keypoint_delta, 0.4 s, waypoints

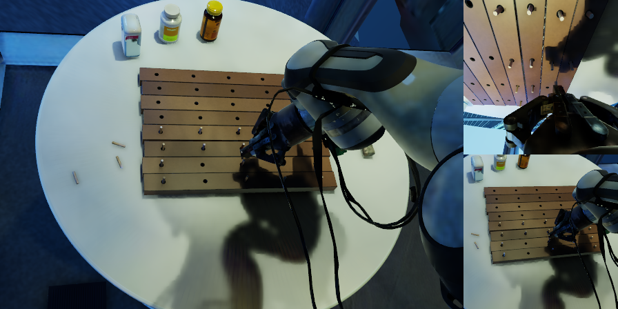R 199 756 448, -51 86 -6, 15 2 -99, 4. Camera 850, 19 85 49, 98 -21 0

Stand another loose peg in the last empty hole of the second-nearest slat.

R467524503466475484465474493
